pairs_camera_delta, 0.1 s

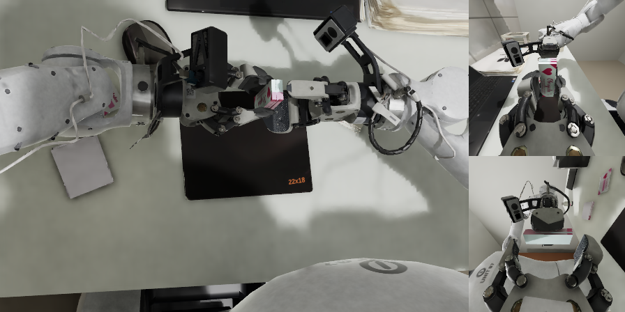R 50 -73 713, -98 0 -22, -21 16 96, 114. L 40 -77 712, 98 0 21, 3 99 -16, 26. Camera 873, 21 -17 -96

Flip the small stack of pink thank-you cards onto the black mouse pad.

R: position x=+13 y=+0 z=+3 rotation rx=+0.1 ry=+0.7 rz=+0.0 grip=-1 | L: position x=-4 y=+2 z=+0 rotation rx=-2.2 ry=-1.1 rz=-0.2 grip=-26
